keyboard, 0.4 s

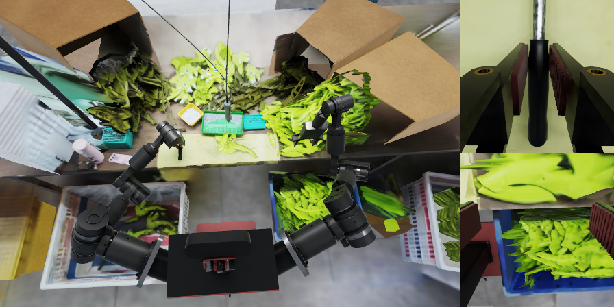R 381 1142 511, 2 100 2, 100 -2 3, 86. L -297 1258 554, -1 99 17, 100 -1 8, 18. Camera 1279, 0 93 37, 100 0 0

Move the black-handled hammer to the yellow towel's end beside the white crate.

L> a2 r16 s3 x18
